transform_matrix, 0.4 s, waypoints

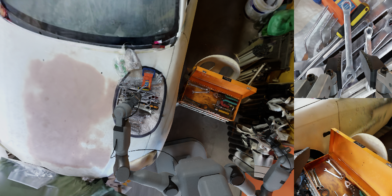R 300 -457 132, 90 35 -26, 36 -93 -1, 100. L 621 336 127, 34 -23 -91, -84 -52 -18, 24. Camera 514 274 1492, 5 -1 -100, -16 -99 0
right matrix: 0.241 0.361 0.901 0.300 0.084 -0.933 0.351 -0.457 0.967 -0.009 -0.255 0.132; gripper: 0.100
left matrix: 0.427 -0.836 0.344 0.621 -0.824 -0.517 -0.233 0.336 0.372 -0.184 -0.910 0.127; gripper: 0.024

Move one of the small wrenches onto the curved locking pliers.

left matrix: 0.449 -0.836 0.316 0.629 -0.833 -0.519 -0.190 0.332 0.323 -0.178 -0.929 0.126; gripper: 0.023
